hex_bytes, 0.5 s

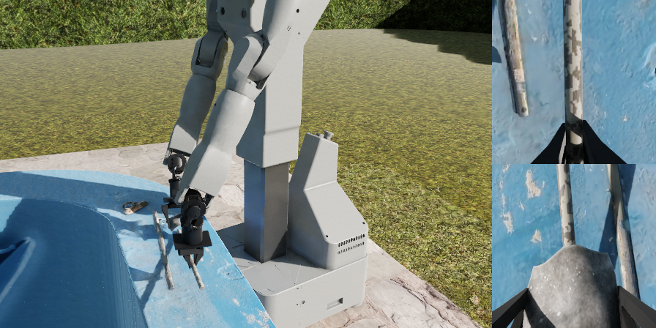R -220 828 1678, 9 83 -56, -99 0 -15, 70. L -154 816 1401, -4 98 19, 97 0 23, 13. Base. Camera 884, 0 34 94, 100 0 0

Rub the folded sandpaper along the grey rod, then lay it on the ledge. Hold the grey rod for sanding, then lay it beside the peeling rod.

5699DB5BE71F74B9A24928037FE7FE800800800FFF800800800
